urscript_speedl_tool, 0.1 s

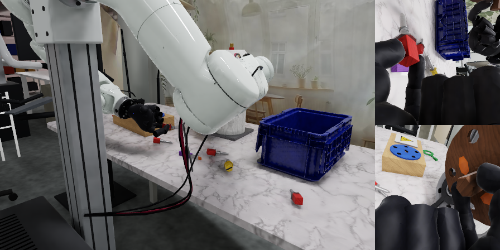R 121 155 925, -6 -34 94, 37 -88 -29, 19, tips -12 -143 195, -2 -162 187, -30 -138 94, -13 -136 83, 2 -128 80. L -83 281 915, 70 53 48, 63 -14 -76, 15, tips -27 155 182, -18 166 177, -29 139 86, -18 136 76, 1 130 70. Camera 371, 0 29 96, 100 0 0

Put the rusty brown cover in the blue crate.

speedl(in_tool([-0.039, 0.080, -0.032, 0.31, 0.84, -0.81]), a=5) # right
rq_move(255) # right
set_thumb([0.000, 0.000, 0.000]) # right
set_index([0.000, 0.000, 0.000]) # right
set_middle([0.000, 0.000, 0.000]) # right
set_ring([0.000, 0.000, 0.000]) # right
set_little([0.000, 0.000, 0.000]) # right
speedl(in_tool([-0.129, 0.012, 0.043, -0.11, -0.03, 0.40]), a=5) # left
rq_move(255) # left
set_thumb([0.000, 0.000, 0.000]) # left
set_index([0.000, 0.000, 0.000]) # left
set_middle([0.000, 0.000, 0.000]) # left
set_ring([0.000, 0.000, 0.000]) # left
set_little([0.000, 0.000, 0.000]) # left
